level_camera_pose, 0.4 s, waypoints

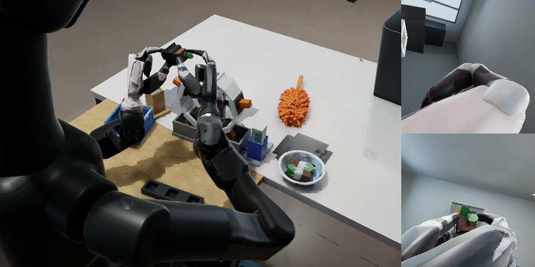R -46 468 819, -66 -59 46, 67 -21 71, 23, tips -14 90 166, -12 130 173, -20 99 121, -39 101 117, -57 106 111. L -89 492 859, 89 -40 22, -43 -90 9, 18, tips 8 103 163, 7 145 175, 24 114 117, 31 107 108, 55 106 110. Camera 834, -1 65 76, 100 2 0
R488617455434441546567479571023t500500500i500500500m500500500r500500500l500500500 L478623465589460522457410509018t500500500i500500500m500500500r500500500l500500500

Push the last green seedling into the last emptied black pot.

R489617454433441545566479572000 L477623464589459521456410509000t500499500
